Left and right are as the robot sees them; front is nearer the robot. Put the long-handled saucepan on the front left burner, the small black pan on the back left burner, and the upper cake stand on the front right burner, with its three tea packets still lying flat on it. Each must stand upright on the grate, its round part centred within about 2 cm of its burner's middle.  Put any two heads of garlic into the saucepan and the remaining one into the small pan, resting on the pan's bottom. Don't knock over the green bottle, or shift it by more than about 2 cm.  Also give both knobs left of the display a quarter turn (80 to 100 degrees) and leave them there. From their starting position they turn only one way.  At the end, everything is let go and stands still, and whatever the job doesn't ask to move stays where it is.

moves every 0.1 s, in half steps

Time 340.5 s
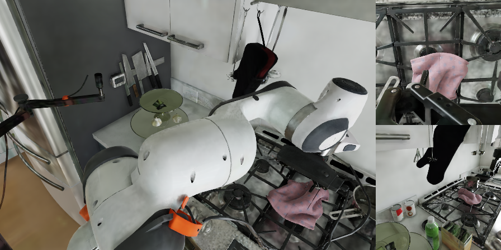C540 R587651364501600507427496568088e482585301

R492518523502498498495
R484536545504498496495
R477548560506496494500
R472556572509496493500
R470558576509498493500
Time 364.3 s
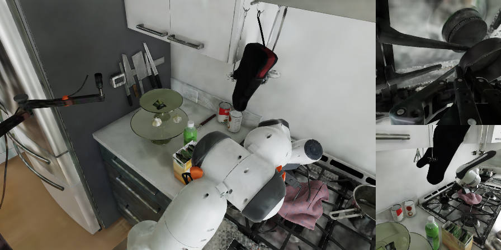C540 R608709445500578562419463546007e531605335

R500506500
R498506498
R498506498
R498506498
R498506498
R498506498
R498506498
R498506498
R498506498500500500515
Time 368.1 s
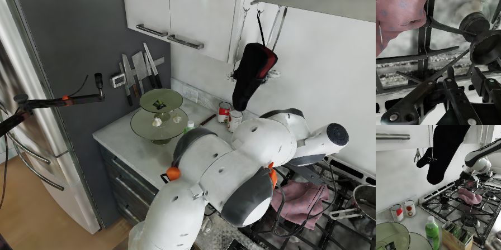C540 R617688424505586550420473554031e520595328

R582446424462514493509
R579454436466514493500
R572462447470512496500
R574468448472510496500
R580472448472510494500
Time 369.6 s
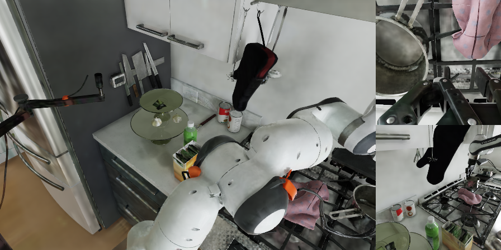C540 R649672389514598512428502569037e531603329

R560508479486506495500
R556508478486506495500
R552508482488506495500
R547510486488504495500
R543510487488504495500
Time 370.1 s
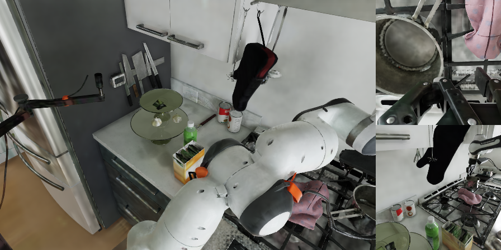C540 R653672386514599508429505570037e535606330

R543510485488504495500
R543510485488504495500
R541510487490504495500
R535510491490504495500
R531510494492504495500
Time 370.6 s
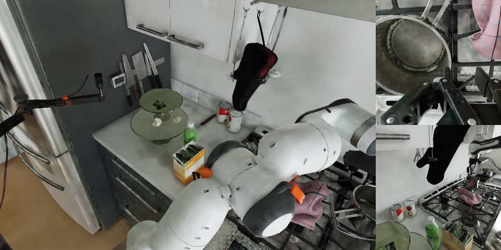C540 R656672384515599506429506570037e537607330

R528510496492502495500
R526510496492502495500
R524510496492502495500
R522510500494502496500
R516508501496502498500
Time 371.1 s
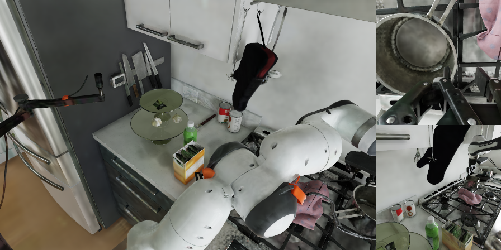C540 R658673383516599504429509570037e538609331

R510502503
R504498500
R500496500
R498496498
R496498498
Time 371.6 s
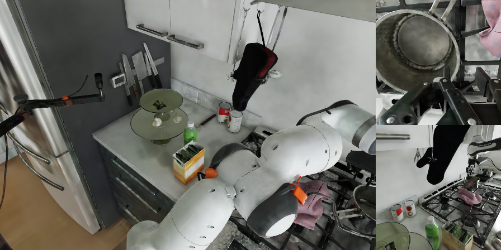C540 R660673383517599503430510571037e540611332

R496500498
R496500500
R496500500
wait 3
R500530502
R506560504
R508572507
R515584509
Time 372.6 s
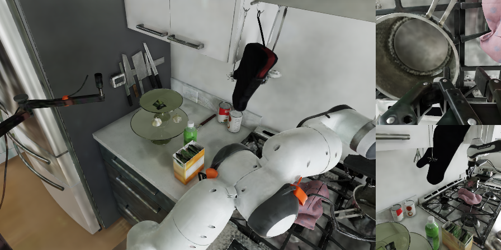C540 R659680383515599502430509570037e540611332

R519580508
R520566506
R518554505
R516544503
R516536503
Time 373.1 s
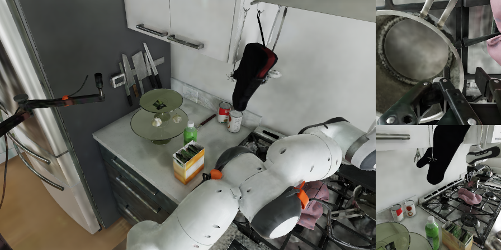C540 R661691384514599502430509570037e543614333

R514530503
R514528503
R512524503
R512522503
R514522503
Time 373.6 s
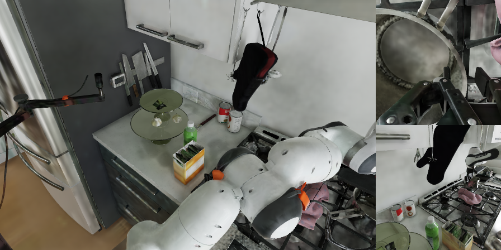C540 R662695384514599502429509570037e544616333

R514524503
R512520501
R512514501
R510508501
R510506503
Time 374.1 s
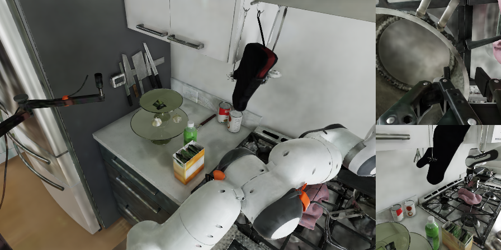C540 R662697384514599502430509570037e544616333

R510504503
R510504503500502494462
R508506501500502496462
R504504500500500498466
R502502500500500498476
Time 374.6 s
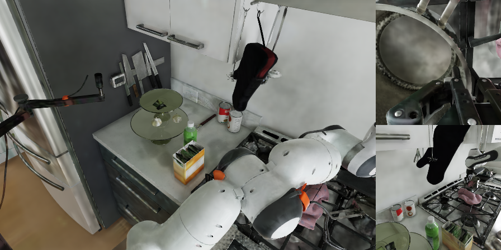C540 R663698385517599503430510571012e544616334

R500500500500500498486
R498500500500500500490
R496502498500500502491
R496502500500500502491
R496502500500500502491
R496502500
R496500498
R496502500
R496502500
R496502500
R496502500
R496502500
R496500500
R496500500
R496500500
R496500500
R496500500
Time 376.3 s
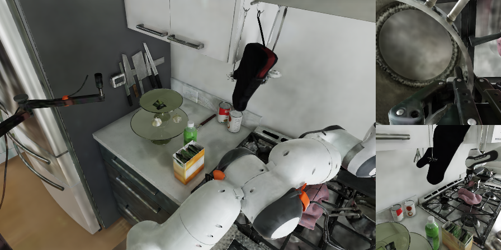C540 R663698385517598503430510571009e544616334

hold
hold
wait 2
R500484500
R500466500
R500424500
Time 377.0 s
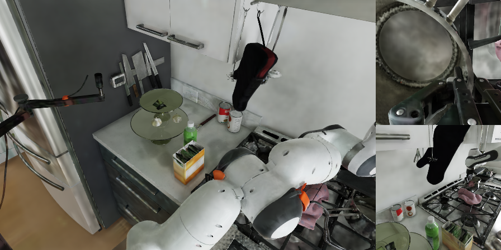C540 R662698384516599502430510571009e544616334

R504382502
R485354509502490494491
R467340513505482492491
R440368517507472490491
R421402516507466492491
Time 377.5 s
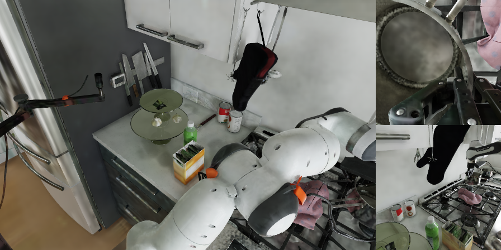C540 R656681385513599502425509566009e539610332

R411438511505464492491
R405458507505464492491
R407466507507462490491
R411464507509464489491
R409462507509464489491
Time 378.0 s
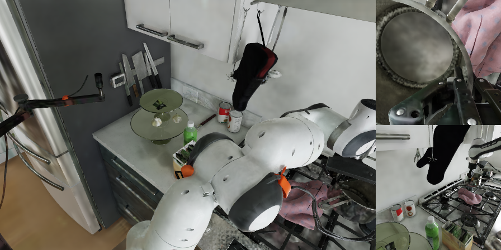C540 R638680387510599503413507549009e526599328

R409458507509462489491
R413458507509464487491
R413456507511464487491
R413456509511462487491
R417456510511464487491
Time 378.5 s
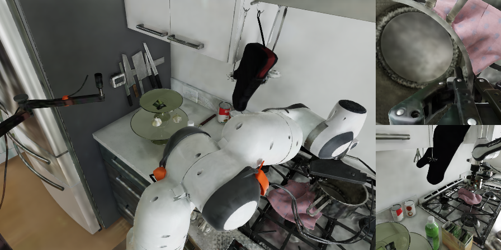C540 R619680388507600506405504529009e513591324

R419456510509464485491
R419456512511464485491
R421458514511464485491
R421458516511464485491
R420456518511464483491
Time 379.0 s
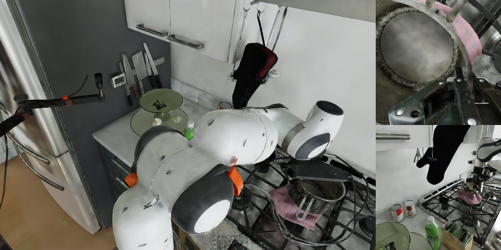C540 R600680388504600509400503509009e499587320

R424456518511464483491
R422456520511464483491
R422456520511464485491
R426456520513464485491
R424456520513464485491
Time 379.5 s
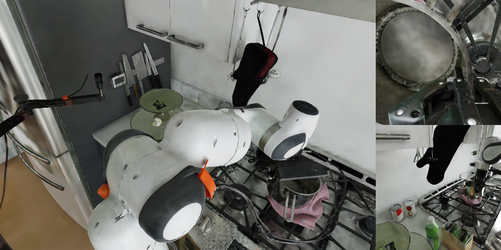C540 R582680389501599510401502488009e487585315

R424456520513464485491
R426456520513464485491
R424456522513464485491
R422456522513464485491
R424456522513466487491
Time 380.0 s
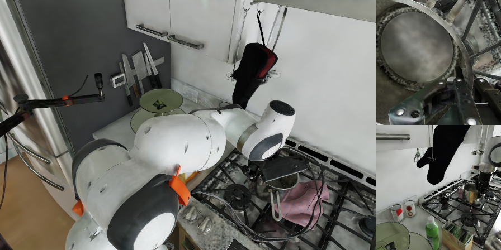C540 R565681390499599511406503467009e476585309

R422458522513466487491
R420462520513464487491
R426464520513466487491
R432482521513468489491
R438500521513470489491
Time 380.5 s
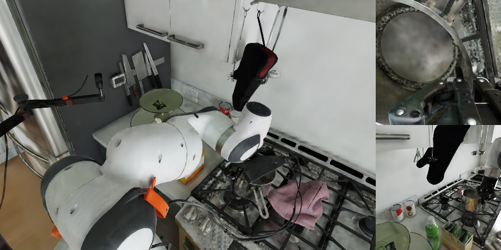C540 R548683391496599512414503449009e468586302

R460498521513478489491
R486512523513486487491
R506518527515492487491
R518516529517494487491
R522514532515496487491
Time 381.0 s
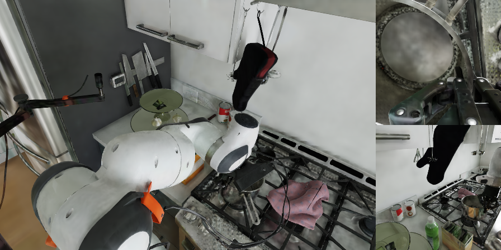C540 R541692389495599511418502443009e467587300

R523508536515496487491
R525500538515496487491
R525496540515496489491
R525502540515496489491
R525504540515496489491
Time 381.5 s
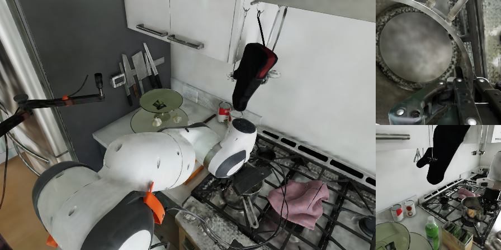C540 R541695389496599512418504443009e467587300

R525508540515496489491
R521510536513496493491
R520508532511496493491
R518504529510498495491
R518502529508498495491
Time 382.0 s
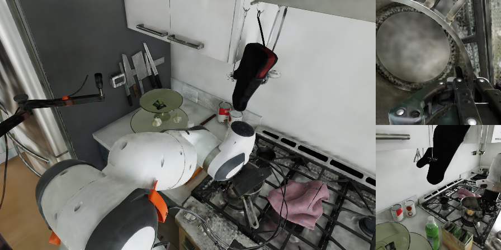C540 R542697390498599513418506443009e468586301

R516502529508498495491
R516502529508498495491
R516502529508498495491
R516502529508498495491
R514502525508498495491
R514502523508498497491
R511502517506498496491
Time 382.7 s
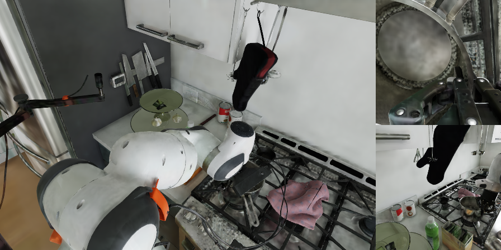C540 R543697392499599516418509443009e469586301

R509502513
R509502511
R507502509
R506502506
R506502504
R506502504
R506502504
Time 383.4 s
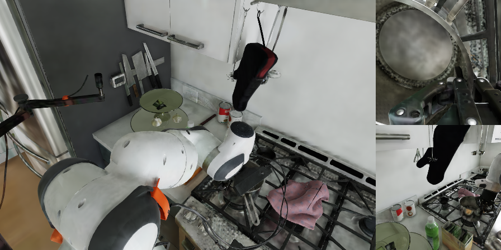C540 R543697393500599517419510443009e469586302

R504502504
R504502504
R504502502
R504502502
R504502502
R504502502
R504502502
R504502502
R504502502
R504502502
R504502502500498500532
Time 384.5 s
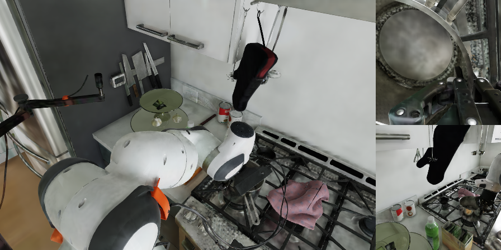C540 R543697394500598517419510443009e469586302

R504502502500498500532
R504502502500498500530
R502496502500500500521
R502488500500500498511
R502484500
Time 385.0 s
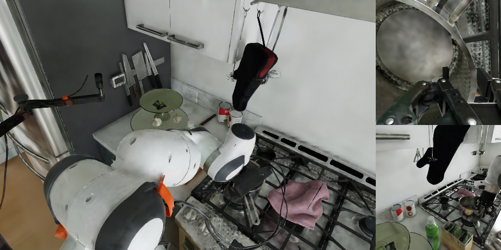C540 R544699394499599517419509442040e471586303

R502484500
R500488498
R498492496
R498496494
R498498494
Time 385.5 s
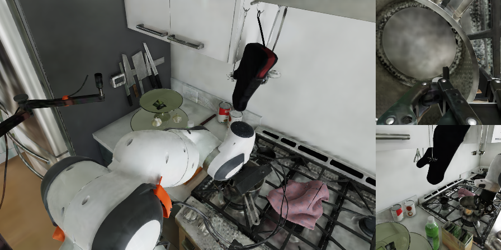C540 R544697395501598518420511442040e470586302

R499502492
R497502492
R498502494
R498502496
hold
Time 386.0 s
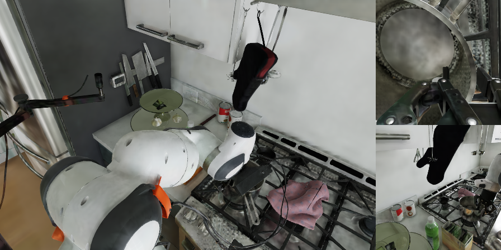C540 R544698394500598517419510442040e469586302

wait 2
R501460492
R501418484
R497380486502506502500
R495358490506512504500
R485382509509522513500
